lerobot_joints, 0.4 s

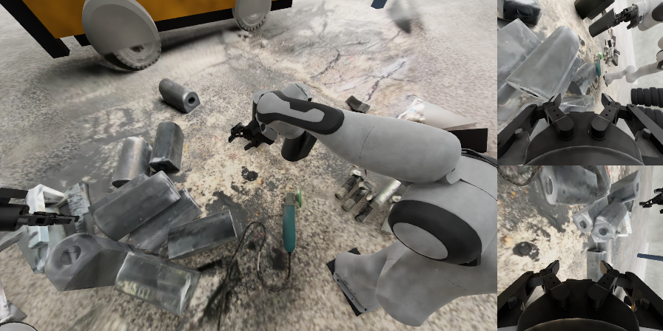R joints 23 15 -10 -104 55 127 136, 643 -106 318, 15 67 -73, 26 68 68, 85. L joints 17 28 16 -78 -41 65 20, 545 505 354, -24 -74 -63, -46 -48 75, 85. Camera 211 25 911, 46 -19 -87, -40 -92 -1
{"right_j1.pos": 23.1, "right_j2.pos": 15.4, "right_j3.pos": -10.3, "right_j4.pos": -103.8, "right_j5.pos": 54.7, "right_j6.pos": 126.6, "right_j7.pos": 135.8, "right_grip.pos": 100, "left_j1.pos": 16.7, "left_j2.pos": 27.7, "left_j3.pos": 16.3, "left_j4.pos": -77.8, "left_j5.pos": -41.0, "left_j6.pos": 64.7, "left_j7.pos": 19.5, "left_grip.pos": 100}

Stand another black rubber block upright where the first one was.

{"right_j1.pos": 23.7, "right_j2.pos": 18.7, "right_j3.pos": -6.6, "right_j4.pos": -103.3, "right_j5.pos": 64.8, "right_j6.pos": 130.4, "right_j7.pos": 129.1, "right_grip.pos": 100, "left_j1.pos": 21.9, "left_j2.pos": 38.0, "left_j3.pos": 15.5, "left_j4.pos": -65.7, "left_j5.pos": -49.3, "left_j6.pos": 59.3, "left_j7.pos": 10.9, "left_grip.pos": 100}
